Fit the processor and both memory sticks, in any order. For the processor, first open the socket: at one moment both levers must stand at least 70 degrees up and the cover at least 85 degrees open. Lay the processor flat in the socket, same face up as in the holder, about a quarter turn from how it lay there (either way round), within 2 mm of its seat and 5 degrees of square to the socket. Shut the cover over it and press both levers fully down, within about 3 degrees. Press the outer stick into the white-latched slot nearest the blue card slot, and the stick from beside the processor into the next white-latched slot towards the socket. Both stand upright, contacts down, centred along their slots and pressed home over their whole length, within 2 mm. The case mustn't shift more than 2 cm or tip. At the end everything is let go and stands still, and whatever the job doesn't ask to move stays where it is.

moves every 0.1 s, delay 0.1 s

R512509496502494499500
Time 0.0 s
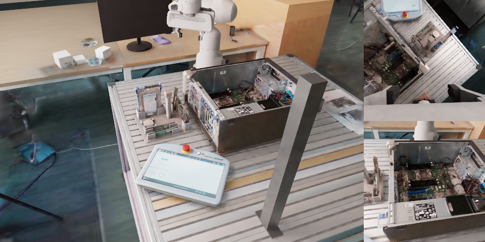C536 R507617562500600501406500535079e547535671

R523517492505489498500
R528521490506486497500
R535528488507484496500
R537532486508482495500
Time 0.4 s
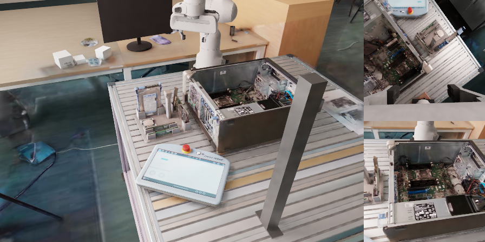C536 R512620561500600504404499527078e546534669

R533530487507484496500
R534531485507483496500
R535531483507482496500
R532528484507483495500
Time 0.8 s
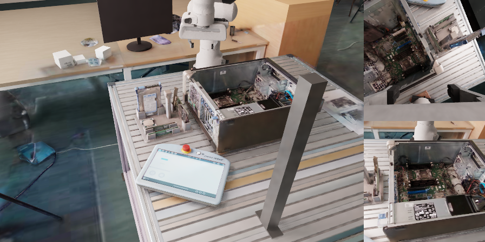C536 R522627559502599512401501512078e542532662

R534529482507483495500
R535531481508482495500
R533530481507484495500
R533534482507484495500
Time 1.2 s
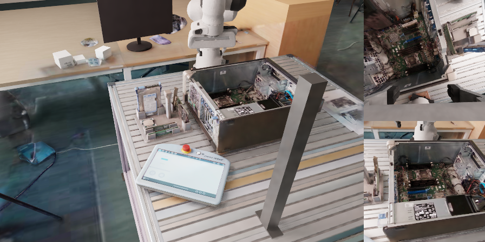C536 R531634556502598519400503495078e540529653

R532538482507484495500
R532541482507484496500
R530546483506486496500
R528549484506488496500
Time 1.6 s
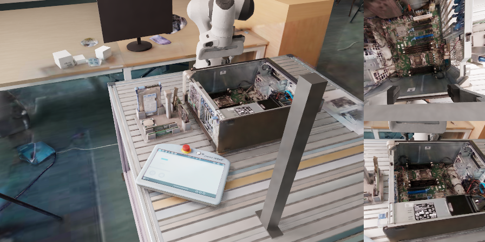C536 R540643553501597525402506480078e539528640

R525551486506489496500
R521553488505491496500
R518555489504493497500
R514554491503495497500
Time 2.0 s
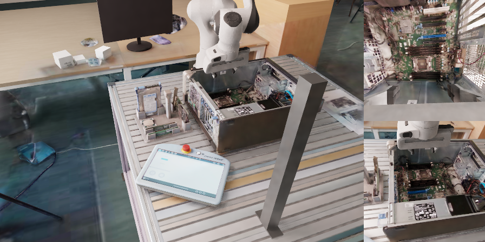C536 R546656550501596529405509471078e539529626

R511542492502496498500
R508537493502497498500
R506532494501497499500
R505529494
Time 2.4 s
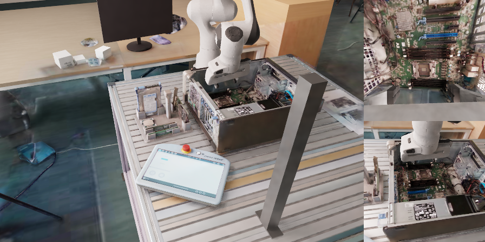C536 R549668549502595532405512470078e538532614

R504527495
R503524496
R503521496
R503518497
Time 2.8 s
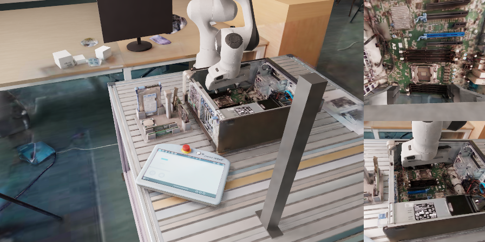C536 R550674549502595532406512469078e538534608

R503517497
R503517497
R503517497
R502514497
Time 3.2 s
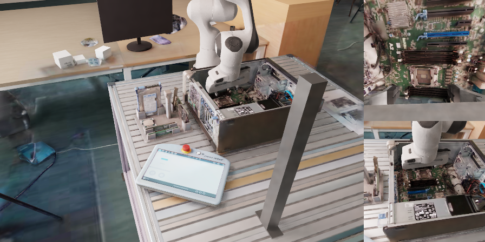C536 R550677549502595532406513469078e538536605

R502511497
R502508497
R502507497
R502507497
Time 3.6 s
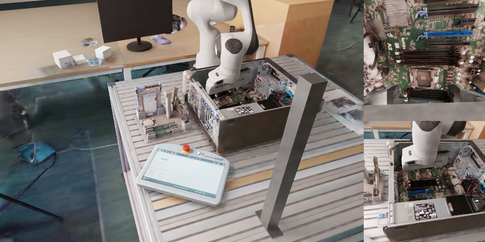C536 R550678548502595532406513468078e538536603

R502506498
R501505499
R500503500
hold
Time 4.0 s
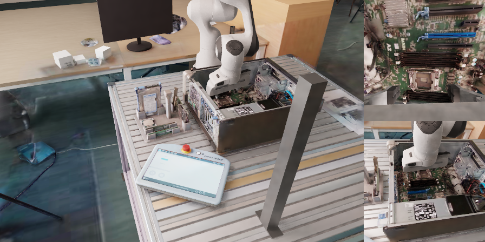C536 R551680548501595532406513467078e538537602

hold
hold
hold
hold
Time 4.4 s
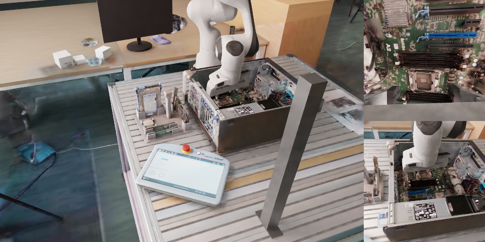C536 R551680548501595532406512467078e538537601

hold
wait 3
R499507501
R499517501
R499525502
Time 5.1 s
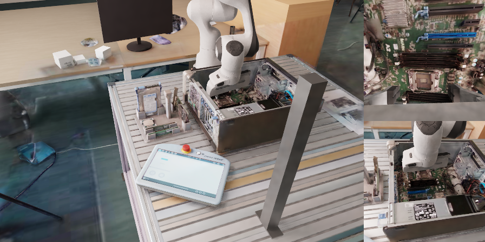C536 R551680548501595532406512467078e538538601

R500530503
R500527503
R501523502
R501519500
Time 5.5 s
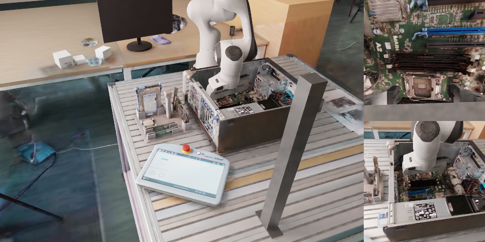C536 R550687549501595532406512467078e538540596

R501515498
R501513497
R500510497
R500509497
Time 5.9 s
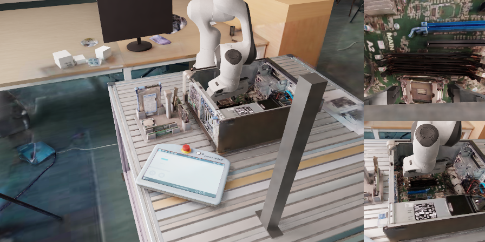C536 R550690549501595532406512467078e538542593

R500507498
R501506498
R501505497
R502505495
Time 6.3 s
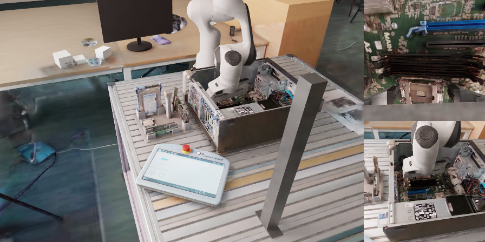C536 R550691549501595532406512468078e538543592

R502505494
R502505492
R502505492
R502504492
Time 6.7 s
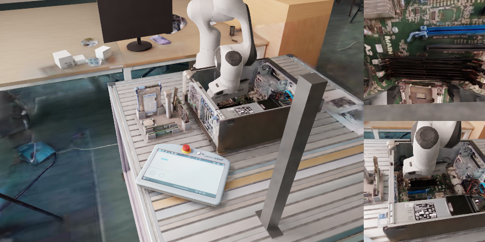C536 R551691547501595531406512467078e538543592

R502504494
R502504496
R502504496
R502504496
R502504496
R502504496
R501504496
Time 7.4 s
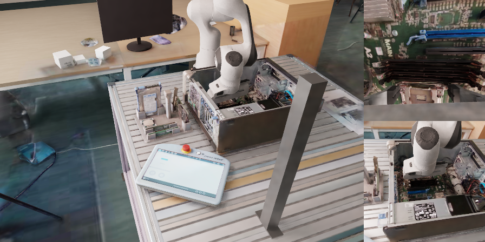C536 R551691546501595531406512468078e538544591

R501504496
R502504496
R501504496
R501504496
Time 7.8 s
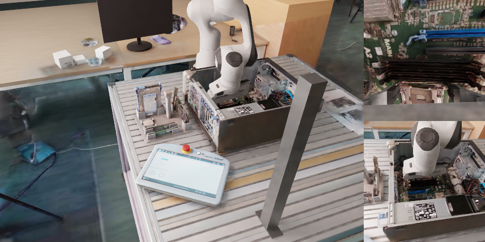C536 R551691546501595532406512468078e538544591

R501504496
R501504496
R502503496
R502502496
R502500496
R502498496
R502495496
R502492496
R503489496
R503485497
R504481497
R505477498
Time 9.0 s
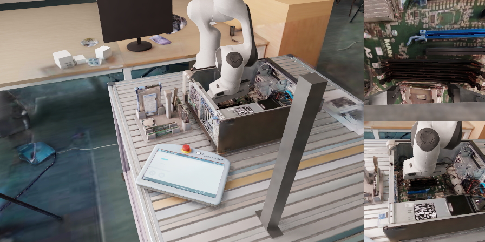C536 R551691546501594533406512468078e538544591

R506473502
R506471507
R507471511
R508472513
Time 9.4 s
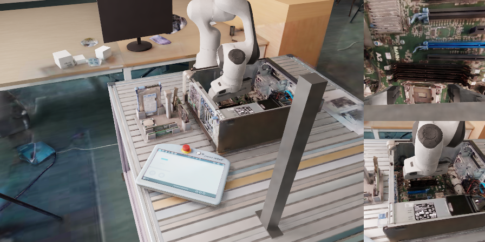C536 R552687543500595531406511467078e539542594

R506478514
R504483514
R503488515
R502490515501503499500
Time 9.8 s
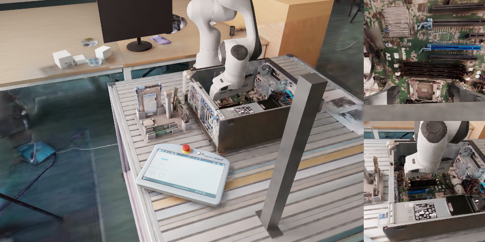C536 R554683543500595531407511466078e539540597

R502491514501503498500
R502490514
R501491512
R499492508
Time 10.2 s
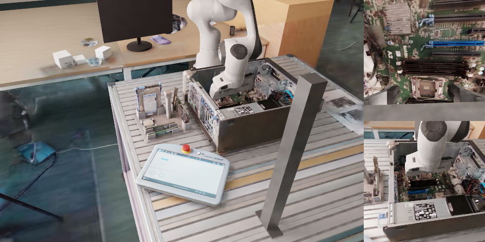C536 R554682545501595532406512468078e539539598

R498495504
R497498501
R498501499
R499502498
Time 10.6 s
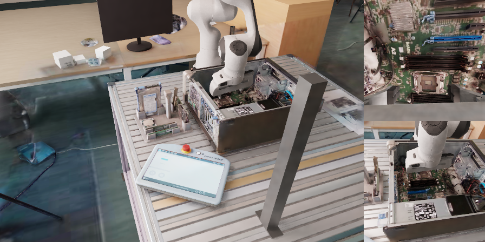C536 R554680547502595532406512469078e539538601

R500503498
R501503498
R501503498
R501503498
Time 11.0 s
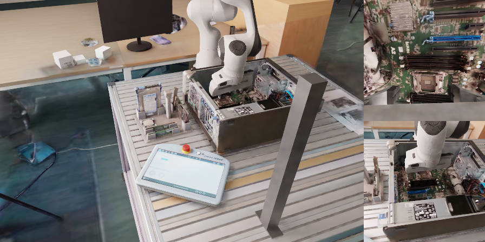C536 R554680547502595532406513468078e539538601

R501503498
R501503498
R501503498
R501502498
R501502498
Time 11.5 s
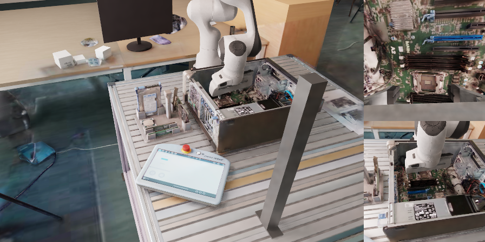C536 R554680547502595532406513468078e539538601

R501501498
hold
hold
hold
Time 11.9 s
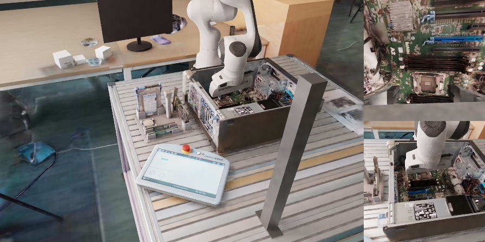C536 R554681547502595532406513468078e539538600

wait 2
R495508503
R490515505
R487520506
R487522504
R488521503
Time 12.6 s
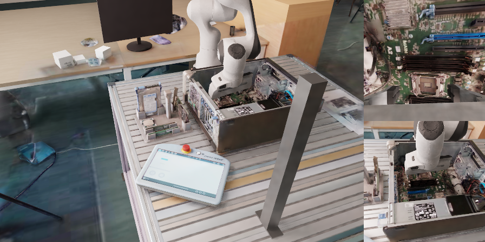C536 R553683548503594533406514469078e538539598

R490519502
R492516501
R492514500498498502500
R493511499498498502500
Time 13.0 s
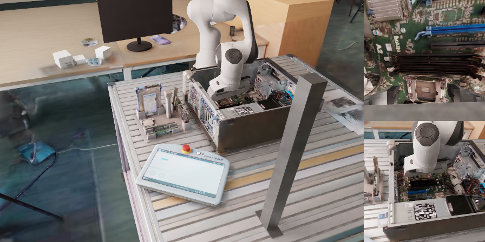C536 R552688549504594533406514470078e538542594

R493509498498498502500
R493508498498499502500
R494507497498499502500
R494506497498499502500
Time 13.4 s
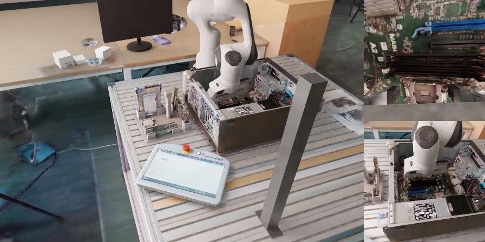C536 R552691549504594533406514469078e538543592

R494506497498498502500
R494505497498498502500
R494504497498499502500
R494503498
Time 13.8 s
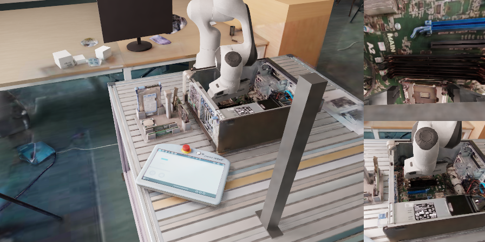C536 R552692549504594533406514469078e538544591

R494503498
R495502498
R497502500
hold
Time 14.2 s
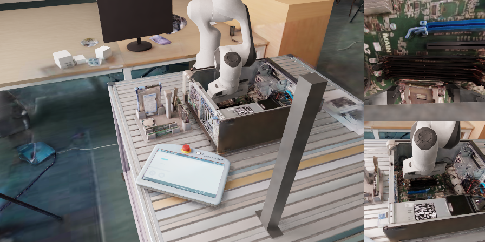C536 R550692548503595532406513468078e537544591

hold
hold
hold
hold
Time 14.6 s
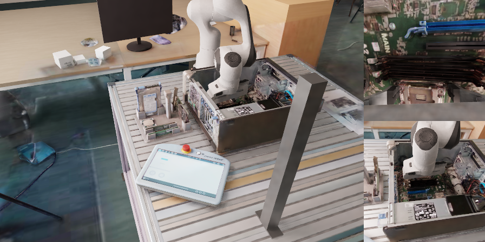C536 R550693548502595532406513468078e538544591

R500499499
R501499498
R501499496
R502499494
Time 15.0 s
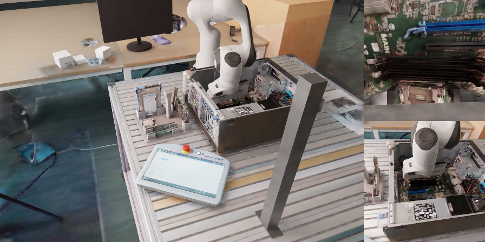C536 R550693548502595531406512468078e538544591

R503499492
R503499490
R503500492
R502500492
R502500492
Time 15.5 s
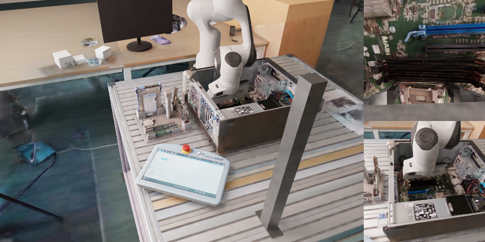C536 R551692547502595531406512469078e538544591

R502500492
R502500492
R502500492
R502499493
R502500493
R502500493
R502500493
